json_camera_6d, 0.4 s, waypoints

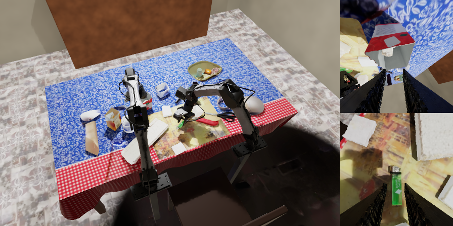R 73 63 1453, -33 84 43, -77 -50 40, 38. L -166 -114 1455, 27 24 93, -46 -82 34, 36. Camera 1233, 0 -60 -80
{"right": {"position": [0.073, 0.063, 1.453], "rotation": [-0.555, 0.198, -0.808, -0.765, -0.502, 0.403], "gripper": 0.038}, "left": {"position": [-0.166, -0.114, 1.455], "rotation": [-0.848, 0.518, 0.115, -0.456, -0.822, 0.340], "gripper": 0.036}}

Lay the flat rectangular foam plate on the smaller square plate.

{"right": {"position": [0.098, 0.020, 1.424], "rotation": [-0.767, 0.085, -0.636, -0.496, -0.708, 0.503], "gripper": 0.078}, "left": {"position": [-0.144, -0.130, 1.423], "rotation": [-0.976, 0.162, 0.149, -0.118, -0.957, 0.267], "gripper": 0.077}}
